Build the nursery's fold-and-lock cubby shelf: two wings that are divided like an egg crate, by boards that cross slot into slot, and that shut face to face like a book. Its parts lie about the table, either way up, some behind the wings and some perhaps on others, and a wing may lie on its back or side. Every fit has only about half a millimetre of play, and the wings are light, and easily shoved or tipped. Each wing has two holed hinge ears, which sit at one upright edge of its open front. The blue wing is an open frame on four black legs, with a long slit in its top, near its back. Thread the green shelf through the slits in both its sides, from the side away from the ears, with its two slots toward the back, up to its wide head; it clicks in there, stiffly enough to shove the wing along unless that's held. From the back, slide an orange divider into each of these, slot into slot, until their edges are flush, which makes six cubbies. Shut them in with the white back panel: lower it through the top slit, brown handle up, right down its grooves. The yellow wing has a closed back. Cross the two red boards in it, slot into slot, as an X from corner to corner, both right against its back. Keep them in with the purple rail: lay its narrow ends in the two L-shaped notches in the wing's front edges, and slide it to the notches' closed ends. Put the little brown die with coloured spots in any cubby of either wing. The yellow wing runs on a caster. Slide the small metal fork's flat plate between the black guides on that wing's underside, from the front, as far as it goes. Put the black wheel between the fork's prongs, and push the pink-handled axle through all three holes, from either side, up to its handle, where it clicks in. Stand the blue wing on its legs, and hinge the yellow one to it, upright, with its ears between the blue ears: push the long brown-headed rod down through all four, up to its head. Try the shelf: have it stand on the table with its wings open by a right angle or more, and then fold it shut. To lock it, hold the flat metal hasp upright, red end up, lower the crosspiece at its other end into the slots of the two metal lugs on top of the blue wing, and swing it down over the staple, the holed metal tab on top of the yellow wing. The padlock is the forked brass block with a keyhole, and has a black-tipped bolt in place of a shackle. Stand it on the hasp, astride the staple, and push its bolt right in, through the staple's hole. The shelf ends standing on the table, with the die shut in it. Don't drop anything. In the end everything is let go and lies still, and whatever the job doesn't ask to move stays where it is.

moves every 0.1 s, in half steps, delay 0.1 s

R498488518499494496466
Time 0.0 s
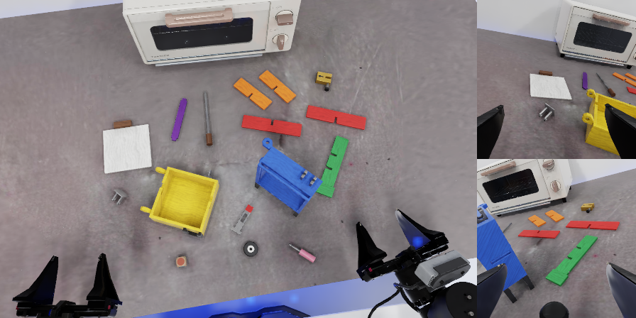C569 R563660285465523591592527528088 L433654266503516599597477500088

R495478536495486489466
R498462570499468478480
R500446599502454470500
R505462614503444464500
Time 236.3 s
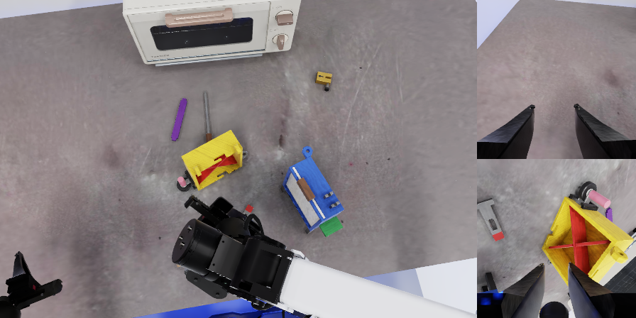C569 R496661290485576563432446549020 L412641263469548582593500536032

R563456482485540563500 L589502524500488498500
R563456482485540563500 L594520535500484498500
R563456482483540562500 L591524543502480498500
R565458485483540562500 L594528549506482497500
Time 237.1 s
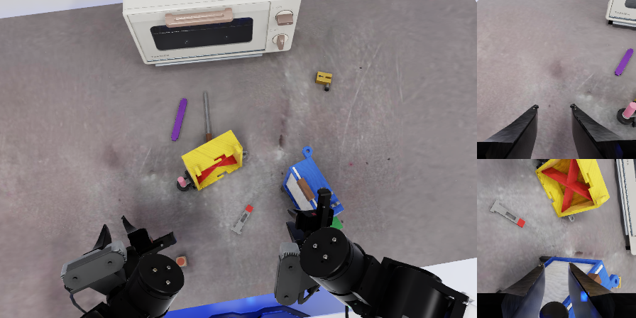C569 R524648282464570562511438577020 L451650280462550578590501543029

R565466485486540561500 L595540558506490497500
R562468488486538561500 L591546561504492499500
R560470488486538561500 L586548562504492499500
R556476490486538561500 L567550558502492500500
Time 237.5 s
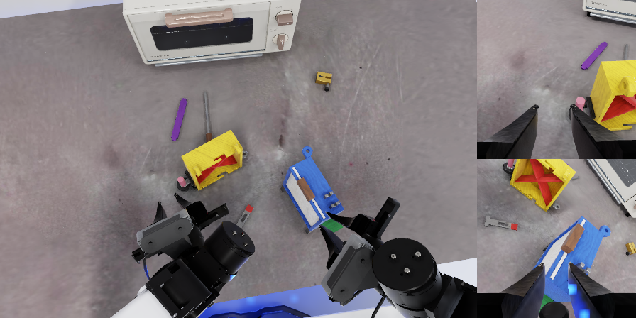C569 R537644280457562566551457574020 L470660293460550576588499547029

R553480493486538561500 L549550551502494502500
R541488498487534553500 L523540538502494502500
R528494502489528547500 L504530527
R513500506495520536500 L496514514
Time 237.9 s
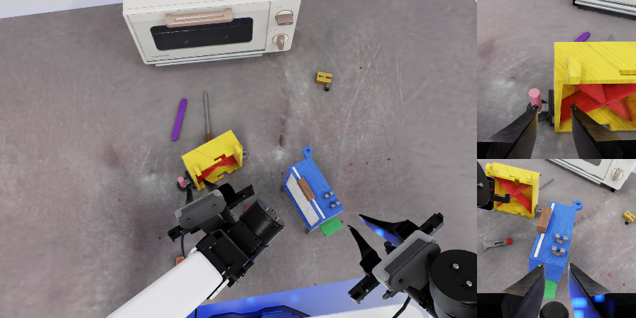C569 R547643279454554570578486561020 L480669302458551575587498549029

R503500510500514526500 L495506505
R497492508504508517500 L496502499
R497484506507504511500 L496502499
R499480506509502507500 L494502499499500506500
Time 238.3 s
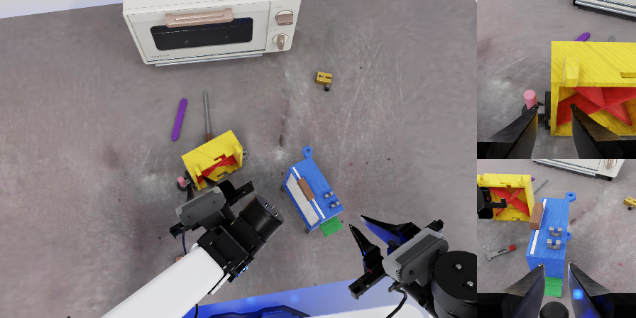C569 R548646280454552572583499555020 L480670303458550576586497550029

R499482504507502505500 L494502499499500506500
R499484504508500503500 L496502499
R501484504508500503500 L496502499
R500486502506500503500
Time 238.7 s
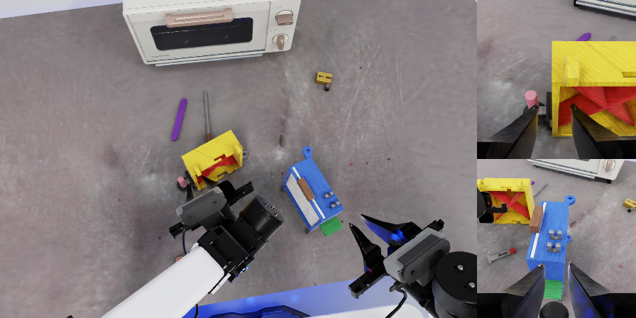C569 R548645280453551572584500555020 L479670303457550575587498550029

R498492500
R500496502
R502496502
hold
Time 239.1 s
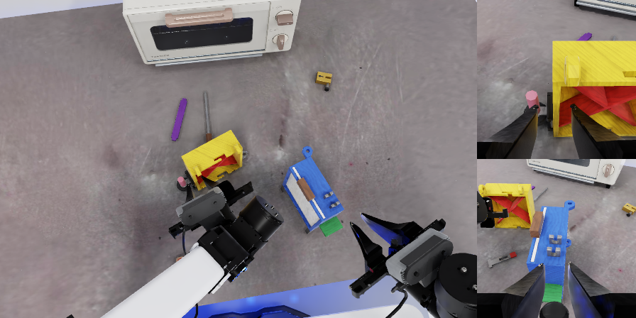C569 R548644280453549573584500555020 L479670303457550575587499550029

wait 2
L499510506
L496518512
L496518512
L499514510
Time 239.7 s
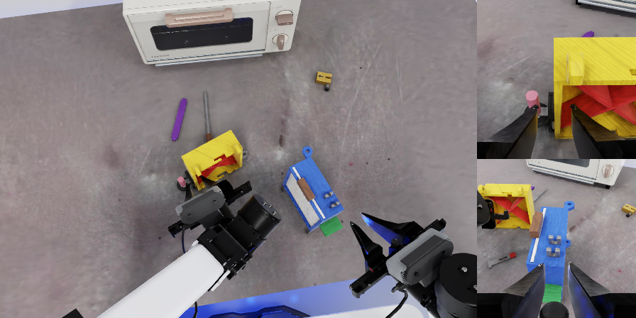C569 R548644280453549573584499555020 L478672304456549575586500550029

L501512510
L501514510
L501512508
L501512506
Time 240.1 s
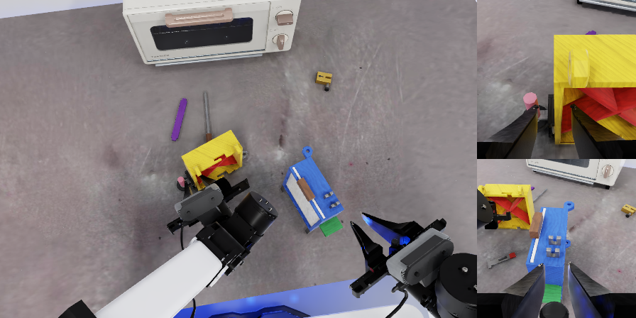C569 R548643280453549573584499555020 L477674306456549575586500551029

L501514508
L503516508
L503512506
L506506503
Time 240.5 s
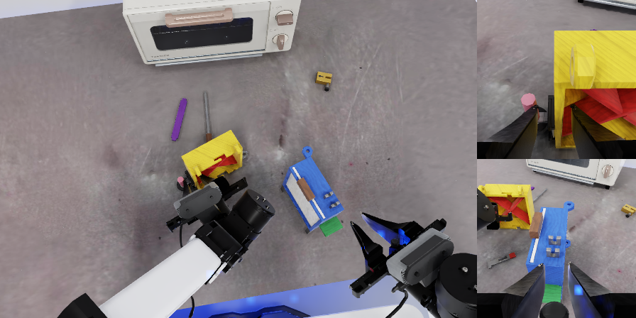C569 R548643280453549573584499555020 L476676307456549575586500551029

L506504501498500498471
L506504501498500498471
L504504501498502498486
L502504498498502498495
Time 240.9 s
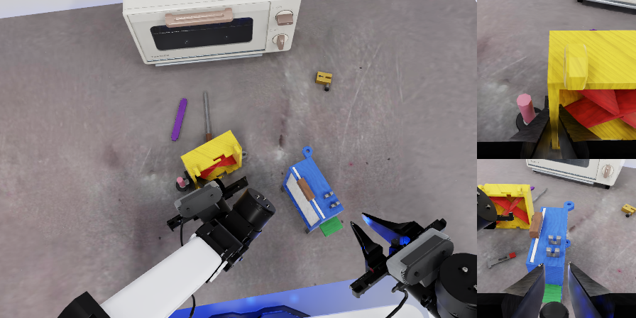C569 R548643280453549573584499555020 L477676307456549575586500551006

L504504499498502498495
L502504498498500498495
L502504498
L504504501
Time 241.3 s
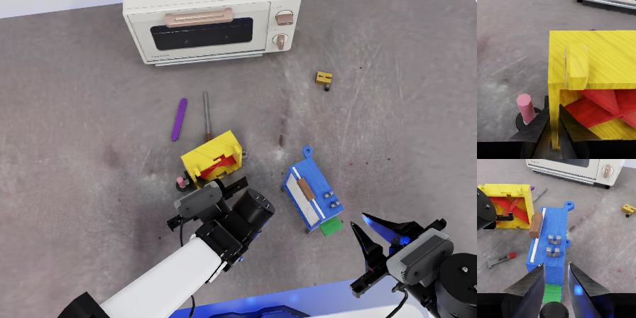C569 R548643280453549573584499555020 L477676307456549575586500551006

L502504500
L502504498
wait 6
L502486500
L502468500
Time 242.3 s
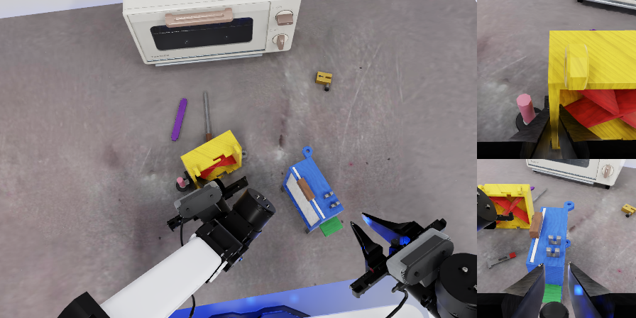C569 R548643280453549573584499555020 L477676307456549575586500551006

L499450506493500489495
L492434513491498481495
L485440520490494472495
L483460518488494468495
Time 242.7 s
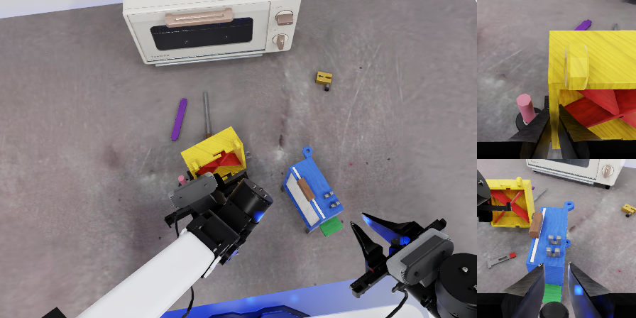C569 R548643280453549573584499555020 L478671307464562570587496549006

L482476512484496468495
L480474511482498467495
L472466510480500469495
L463464507478502473495
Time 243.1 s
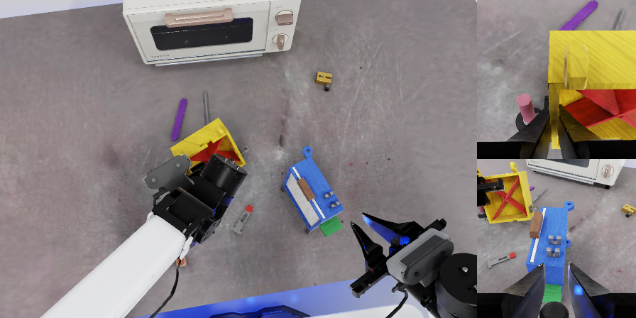C569 R548643280453549573584499555020 L475670307480580557584484552006

L452464499475506478495
L447464493472510482495
L448470485472512482495
L450476481472512482495
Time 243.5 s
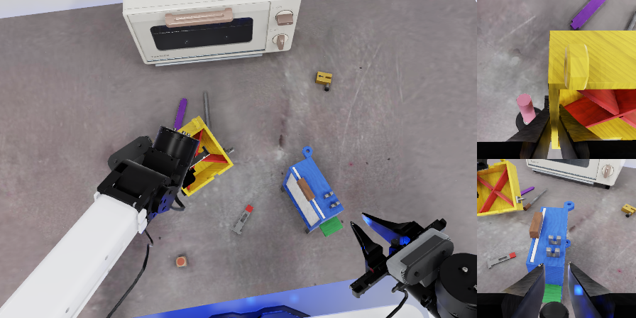C569 R548643280453549573584499555020 L467667305497593537582481554006

L455484478472512480495
L459490476472510480495
L462498470470510480495
L464500467469508480495
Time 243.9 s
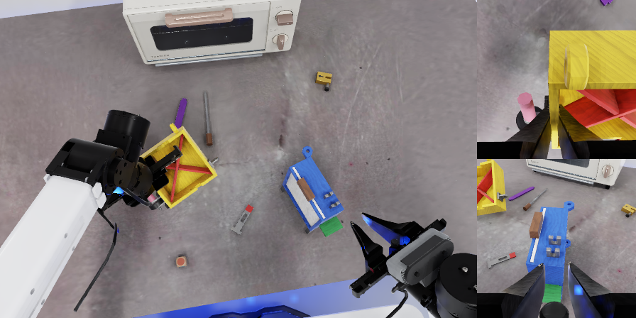C569 R548643280453549573584499555020 L460666299514598514582480554006

L462502456466506483495
L459504448465504487495
L458506440463502491495
L458506436460502495495
